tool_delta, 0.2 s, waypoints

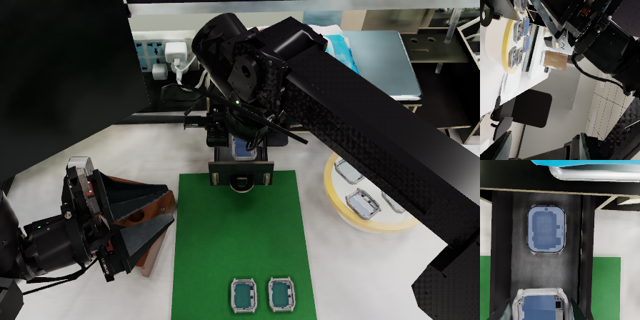R 6 483 396, -7 92 38, 100 5 5, 37. L -92 421 241, 90 9 43, 0 -98 21, 48. Camera 604, 0 80 60, 100 0 0

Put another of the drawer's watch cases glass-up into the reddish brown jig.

R486507467537499520489 L487501538499501499501
